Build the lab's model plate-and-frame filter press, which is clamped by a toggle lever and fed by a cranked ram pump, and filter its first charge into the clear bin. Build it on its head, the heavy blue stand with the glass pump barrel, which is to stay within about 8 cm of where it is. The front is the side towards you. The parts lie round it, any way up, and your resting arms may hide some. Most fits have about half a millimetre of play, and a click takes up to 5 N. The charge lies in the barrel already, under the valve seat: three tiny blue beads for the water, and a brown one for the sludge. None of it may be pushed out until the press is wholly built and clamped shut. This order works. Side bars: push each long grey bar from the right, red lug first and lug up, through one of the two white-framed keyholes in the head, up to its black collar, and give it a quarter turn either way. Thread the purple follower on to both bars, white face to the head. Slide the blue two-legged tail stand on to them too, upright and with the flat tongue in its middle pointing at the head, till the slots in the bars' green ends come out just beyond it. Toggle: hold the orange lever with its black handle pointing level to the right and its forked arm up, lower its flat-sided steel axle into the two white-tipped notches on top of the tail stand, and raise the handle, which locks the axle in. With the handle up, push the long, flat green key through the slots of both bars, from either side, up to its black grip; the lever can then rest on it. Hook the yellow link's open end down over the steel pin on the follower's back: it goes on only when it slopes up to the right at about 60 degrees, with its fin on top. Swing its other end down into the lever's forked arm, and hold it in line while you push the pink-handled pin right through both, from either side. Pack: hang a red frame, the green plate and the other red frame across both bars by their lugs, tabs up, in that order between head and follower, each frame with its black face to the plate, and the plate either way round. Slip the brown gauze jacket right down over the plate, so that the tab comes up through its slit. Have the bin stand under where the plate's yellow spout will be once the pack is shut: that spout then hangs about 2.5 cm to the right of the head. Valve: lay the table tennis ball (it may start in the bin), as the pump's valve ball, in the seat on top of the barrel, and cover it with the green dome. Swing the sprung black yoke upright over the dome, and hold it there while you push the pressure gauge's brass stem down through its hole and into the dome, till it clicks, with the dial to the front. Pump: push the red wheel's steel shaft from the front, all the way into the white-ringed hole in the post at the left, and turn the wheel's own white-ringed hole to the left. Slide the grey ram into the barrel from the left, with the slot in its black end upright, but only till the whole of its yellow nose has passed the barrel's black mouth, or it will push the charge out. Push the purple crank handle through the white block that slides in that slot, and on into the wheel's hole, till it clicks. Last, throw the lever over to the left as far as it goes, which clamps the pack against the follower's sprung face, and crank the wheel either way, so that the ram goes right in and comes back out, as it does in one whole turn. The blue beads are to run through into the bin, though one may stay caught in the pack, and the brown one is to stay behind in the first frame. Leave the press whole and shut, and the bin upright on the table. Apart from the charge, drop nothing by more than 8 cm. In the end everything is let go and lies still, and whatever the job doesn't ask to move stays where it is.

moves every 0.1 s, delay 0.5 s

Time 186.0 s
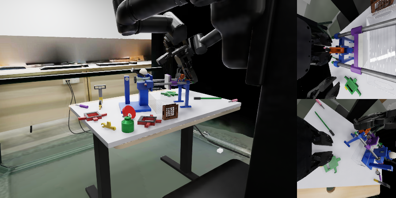C516 R549562553479581445418516555022e619470540 L557549508546588509479501598023e476477443

L508488496515493505500
L508495495515493505500
L510499495515492505500e514529503
L510502494514492504500e516527505
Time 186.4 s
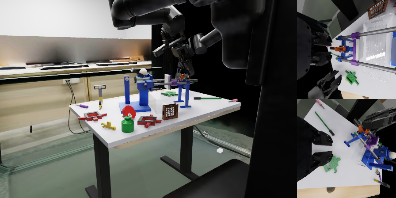C516 R549562553479581445418516555022e619470540 L552539508543589517474494596025e473474440

L509503494514493505500
L509508494514493505500
L508512494514492505500
L506512493507495503500
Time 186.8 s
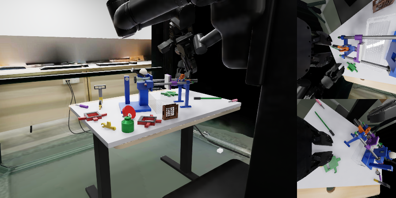C516 R549562553479581445418516555022e619470540 L554536508531585542464470588029e475481439

L505514493503497502500
L502511498504497502500e499494504
L503512496503498502500e496488505
L499509498503498503500
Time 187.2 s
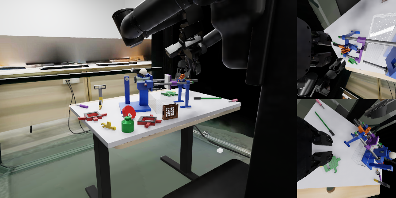C516 R549562553479581445418516555022e619470540 L556536507519576562458449575030e480489441

L499507499503498502500
L502507498503498501500e498493504
L502507499503498501500e497488506
L500507499503499502500
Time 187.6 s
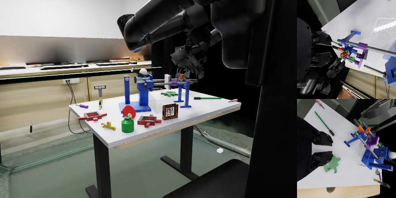C516 R549562553479581445418516555022e619470540 L559541506513571569456442569030e483493442

L500504500
Le498492504
Le498491504
hold
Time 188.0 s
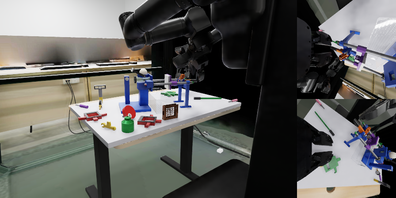C516 R549562553479581445418516555022e619470540 L559544505509568572455438564030e483491443

hold
hold
hold
L501506507
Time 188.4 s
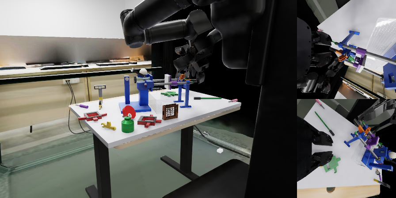C516 R549562553479581445418516555022e619470540 L559545505508567574456436563030e483489445

L501510512499499501500
L501511512e506494510
L502509508e504491509
L500507507
L500506506
L500505505
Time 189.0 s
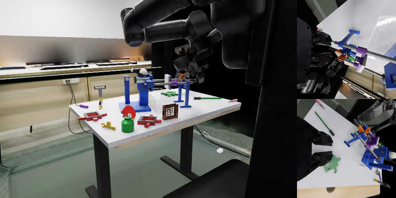C516 R549562553479581445418516555022e619470540 L559546507507567574456436563030e483488446

L500505505
L500504505
L501504504
L501504504
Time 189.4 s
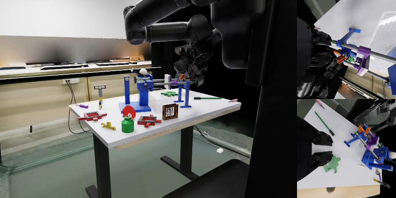C516 R549562553479581445418516555022e619470540 L559550511507568573456436563030e484486448

L501503503
hold
hold
hold
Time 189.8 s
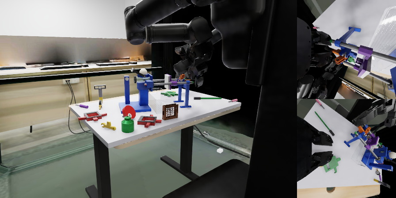C516 R549562553479581445418516555022e619470540 L559551512507568573456436563030e485486449

hold
L499494499499494494500
L498487499498489488500
L497483500498486485500
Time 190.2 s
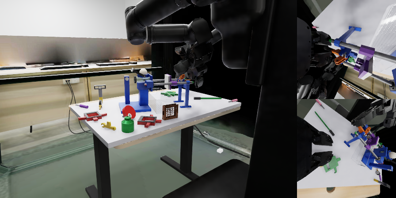C516 R549562553479581445418516555022e619470540 L559552513507568573456436563030e485486449

L497482500499486485500
L495483499499487485500
L493483499499487486500
L490483499498487486500
L489483499498487485500
L486483499499486485500
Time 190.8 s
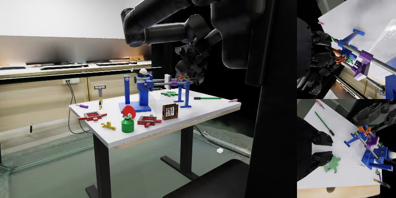C516 R549562553479581445418516555022e619470540 L559547513506568573438446556030e483489445

L485484498499486486500
L482486497499487486500
L480487497499487486500
L476490496499486486500
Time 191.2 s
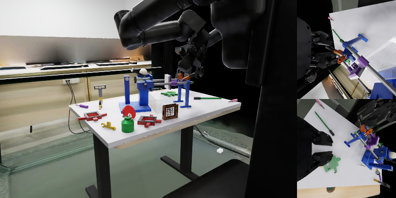C516 R549562553479581445418516555022e619470540 L556541512507569572419462545030e479491438

L475491496498486486500
L475495496498487487500
L479497496499490489500
L482500495499492491500
